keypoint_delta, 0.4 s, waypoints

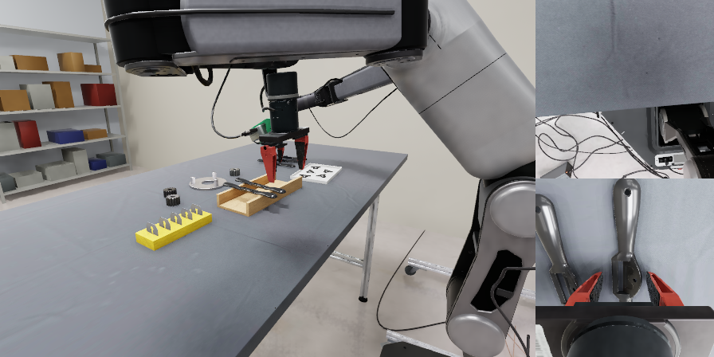R 44 333 1329, -1 100 -2, -58 -3 -81, 54. L 44 169 596, 9 100 1, 64 -7 77, 98. Camera 353, 0 30 95, 100 0 0

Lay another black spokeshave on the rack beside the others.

R500513498483500476519501526
